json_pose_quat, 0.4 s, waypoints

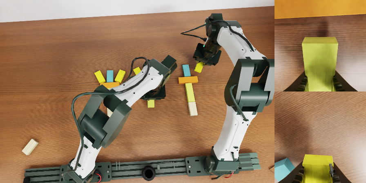R 442 -277 42, 3 -1 -100, -45 -89 -1, 29. L 293 -32 25, -3 3 -100, -4 -100 -3, 28. Camera 54 31 787, 33 -1 -94, -6 -100 -1
{"right": {"position": [0.442, -0.277, 0.042], "rotation": [0.001, -0.973, 0.230, -0.018], "gripper": 0.029}, "left": {"position": [0.293, -0.032, 0.025], "rotation": [0.015, -1.000, 0.018, 0.017], "gripper": 0.028}}

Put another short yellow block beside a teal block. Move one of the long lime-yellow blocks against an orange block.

{"right": {"position": [0.434, -0.262, 0.011], "rotation": [-0.002, -0.978, 0.210, 0.006], "gripper": 0.000}, "left": {"position": [0.308, -0.027, 0.008], "rotation": [0.001, -1.000, -0.007, 0.012], "gripper": 0.000}}
